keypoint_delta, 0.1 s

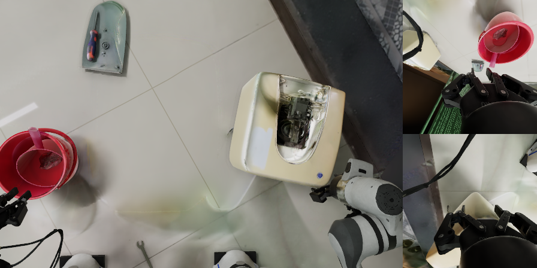R 479 1045 -130, 0 100 -2, -87 0 -49, 87. L -438 937 -136, 35 76 55, -94 29 19, 40. Camera 1336, 7 100 3, 100 -7 0

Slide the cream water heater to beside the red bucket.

R493501501493499502503499502 L500500500496501501504499499
